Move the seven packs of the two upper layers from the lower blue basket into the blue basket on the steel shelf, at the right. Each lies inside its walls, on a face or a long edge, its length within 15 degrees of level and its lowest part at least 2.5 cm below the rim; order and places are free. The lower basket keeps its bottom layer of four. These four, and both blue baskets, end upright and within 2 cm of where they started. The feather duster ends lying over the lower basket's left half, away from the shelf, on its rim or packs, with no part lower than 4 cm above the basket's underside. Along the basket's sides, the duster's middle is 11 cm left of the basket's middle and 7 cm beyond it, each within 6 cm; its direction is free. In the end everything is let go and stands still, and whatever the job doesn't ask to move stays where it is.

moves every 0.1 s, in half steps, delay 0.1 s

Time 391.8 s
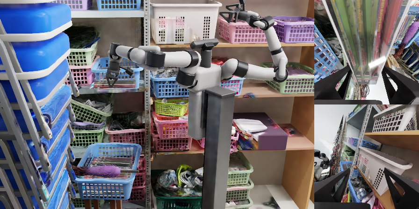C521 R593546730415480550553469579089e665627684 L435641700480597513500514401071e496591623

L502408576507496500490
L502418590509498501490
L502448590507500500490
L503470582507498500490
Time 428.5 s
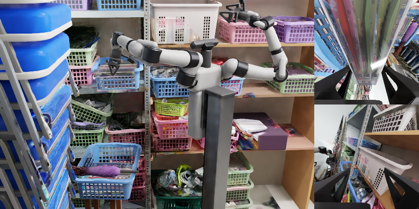C521 R593546730415480550553469579089e665627684 L437629713479597509501510400071e492588632

L503474574501498498490
L503484550
L502494552
L497498563
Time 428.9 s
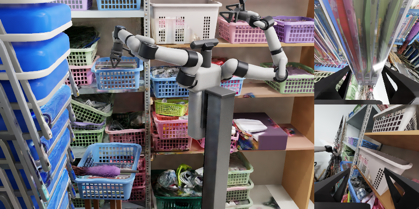C521 R593546730415480550553469579089e665627684 L437625724479597509502510401071e488585641

L497498580
L504502558
L502504554
L495500564
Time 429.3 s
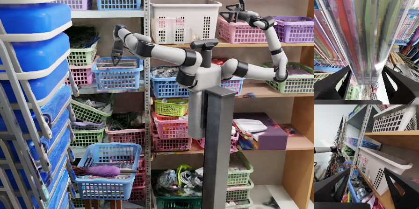C521 R593546730415480550553469579089e665627684 L438625736480597510501510401071e485585651

L497500580e492492574
L505506557e502490554
L504520551497502501490
L502524562497500501490
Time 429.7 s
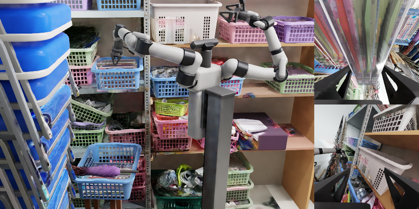C521 R593546730415480550553469579089e665627684 L437627746479598507502507400071e483585661

L503524553
L507544529495502497490
L499552512494500498490
L497556505493498500490
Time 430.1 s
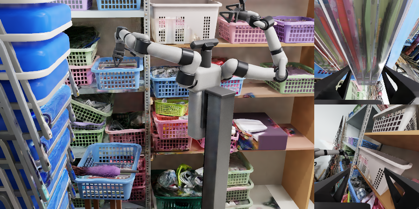C521 R593546730415480550553469579089e665627684 L437633753479598503502504400071e482586668

L499558504491498499490e502504523
L505534511497502498514e506498521
L502506511503500499509
L502494508504500498507
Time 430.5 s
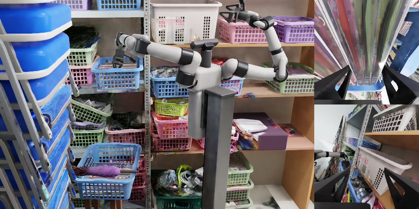C521 R593546730415480550553469579089e665627684 L437641753479598498501499400079e482587670

L501500506
L499504504
L502504504
L501474503507500500500
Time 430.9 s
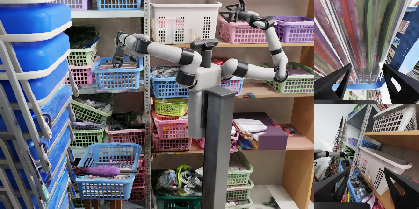C521 R593546730415480550553469579089e665627684 L437641753479598499502499400079e483586670

L499444504512500501500
L499412497516500501500
L497394486516498501500
L497404457509498501505
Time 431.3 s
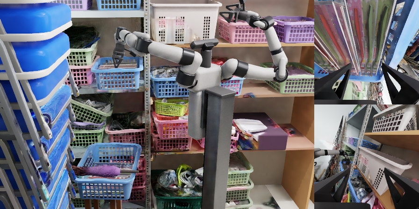C521 R593546730415480550553469579089e665627684 L437627753479598508501508400079e484584666

L499418437504498501505
L498422427502498501508
L503422427500500500506e531478458
L504436443500502500506e531478472
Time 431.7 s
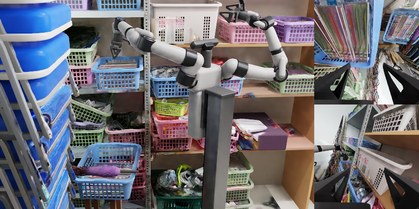C521 R593546730415480550553469579089e665627684 L437611740480597510502510401086e488580658

L501448452
L504474476
L499494490
L498498496
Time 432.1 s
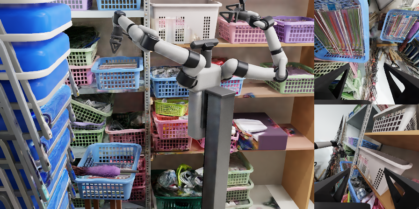C521 R593546730415480550553469579089e665627684 L437605734479597510502511401088e491578655

hold
hold
hold
hold
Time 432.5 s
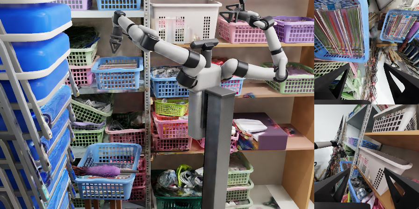C521 R593546730415480550553469579089e665627684 L437605734479597510502510401088e491578655

hold
hold
hold
hold
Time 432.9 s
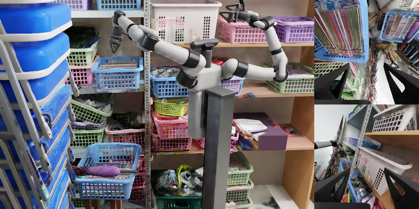C521 R593546730415480550553469579089e665627684 L437605734479597509502510401088e491578655

hold
hold
hold
hold
